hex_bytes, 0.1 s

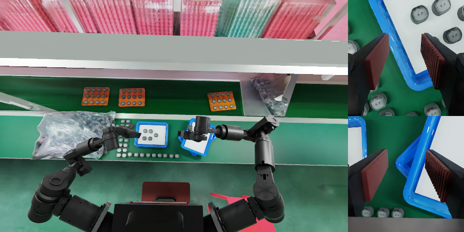R 87 1157 354, -12 93 34, 99 15 -7, 45. L -221 1214 376, 20 95 26, 90 -6 -44, 37. Camera 1286, 2 93 38, 100 -2 0

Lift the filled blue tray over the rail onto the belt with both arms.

7B470B8828058428118A87CA7D47DE82A86D68B894
